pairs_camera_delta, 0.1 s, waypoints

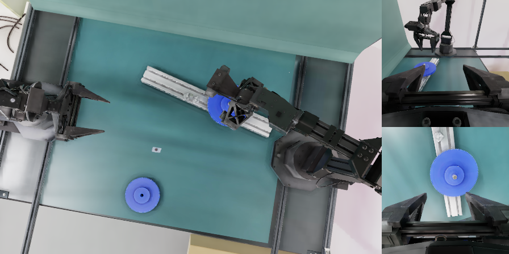R 132 -63 944, -14 2 99, 53 -84 9, 74. L -241 -30 816, 99 17 1, -16 98 -12, 73. Camera 1115, 0 -11 -99

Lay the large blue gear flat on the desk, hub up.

R: position x=+0 y=-7 z=+26 rotation rx=-3.1 ry=+4.8 rz=+0.9 | L: position x=+0 y=+0 z=+0 rotation rx=+0.0 ry=-0.1 rz=+0.0
